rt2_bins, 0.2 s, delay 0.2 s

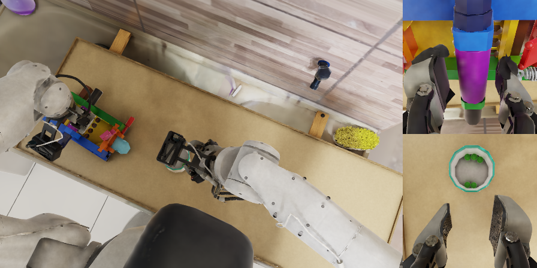R 295 74 185, 0 55 -84, 100 1 1, 40. L 278 392 124, 0 -1 -100, 14 99 -1, 44. Camera 189 1 1060, 19 8 -98, 40 -91 0

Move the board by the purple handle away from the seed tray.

0 128 128 128 128 128 128 170 130 129 130 128 128 128 255
